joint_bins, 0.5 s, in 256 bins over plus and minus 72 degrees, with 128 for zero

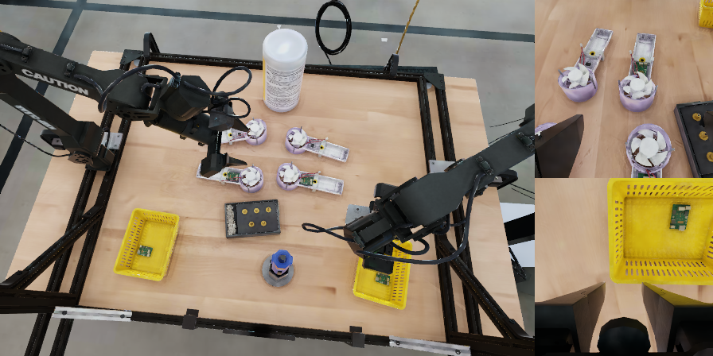R joints 34 93 65 -63 -1 44, -153 -236 95, 1 -2 -100, -98 18 -2, 37. L joints -1 78 51 -14 -4 -2, -1 69 177, 5 -76 -65, -100 -6 -1, 79. Camera -317 -8 790, 37 2 -93, 9 -100 1

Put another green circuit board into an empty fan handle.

168 131 133 126 128 170 141 128 128 128 128 128 128 255
